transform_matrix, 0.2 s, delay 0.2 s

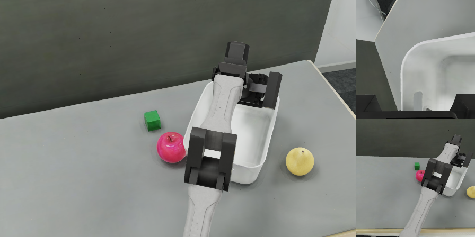R 414 -524 76, 10 -70 -71, -46 60 -65, 34. Camera -241 175 961, 56 -40 -73, -59 -81 0
matrix: -0.883 -0.460 0.097 0.414 -0.390 0.602 -0.697 -0.524 0.262 -0.653 -0.711 0.076; gripper: 0.034

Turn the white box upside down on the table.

matrix: -0.908 -0.384 0.169 0.397 -0.363 0.517 -0.775 -0.516 0.210 -0.765 -0.609 0.187; gripper: 0.000
